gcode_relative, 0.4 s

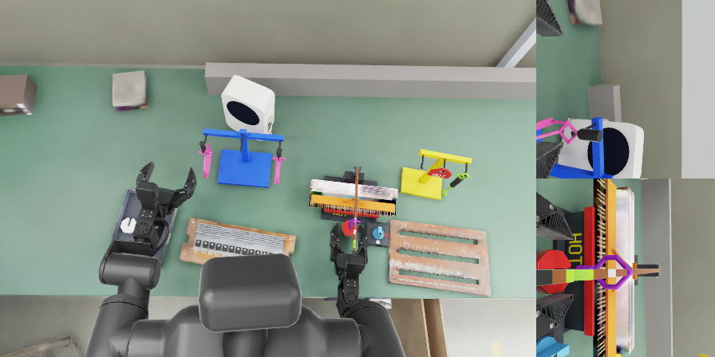R 354 -293 41, 96 -10 -27, -11 -99 0, 63. L 487 229 212, 96 -15 -24, -15 -99 1, 108. Camera 0 -30 1278, 38 -1 -92, 1 -100 1

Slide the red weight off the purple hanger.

T1 G91 G1 X1.0 Y-0.5 Z1.3 A0.0 B-0.2 C-0.1 S3.0
